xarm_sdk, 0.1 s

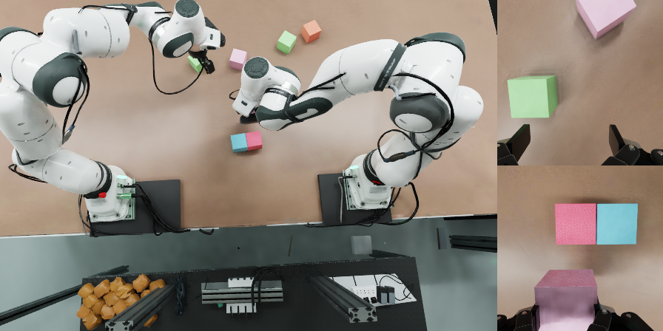R 239 -66 122, 1 2 -100, -13 99 2, 55. L 456 131 115, 5 2 -100, -78 -62 -5, 88. Camera -200 -25 1242, 20 -1 -98, -5 -100 0
right.set_servo_cartesian([239.2, -65.6, 122.2, 179.1, 0.8, -172.7])
right.set_gripper_position(523)
left.set_servo_cartesian([456.2, 131.3, 115.5, -177.3, -0.9, -51.7])
left.set_gripper_position(842)

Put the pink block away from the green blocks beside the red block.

right.set_servo_cartesian([230.8, -60.6, 124.0, 180.0, 0.1, -172.7])
right.set_gripper_position(140)
left.set_servo_cartesian([487.8, 142.4, 116.3, -179.9, -0.1, -49.7])
left.set_gripper_position(849)
